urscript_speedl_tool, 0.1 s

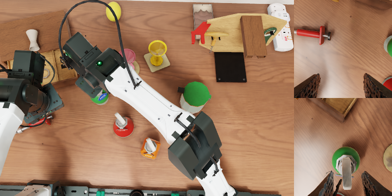R -163 710 297, -33 91 24, 60 0 80, 32. L -282 702 211, -10 98 18, 84 -2 54, 52. Camera 869, 0 95 32, 100 0 0

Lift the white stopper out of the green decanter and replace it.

speedl(in_tool([-0.020, 0.000, 0.041, 0.00, 0.00, 0.00]), a=5) # right
rq_move(166) # right
speedl(in_tool([0.000, 0.000, 0.000, 0.00, 0.00, 0.00]), a=5) # left
rq_move(117) # left
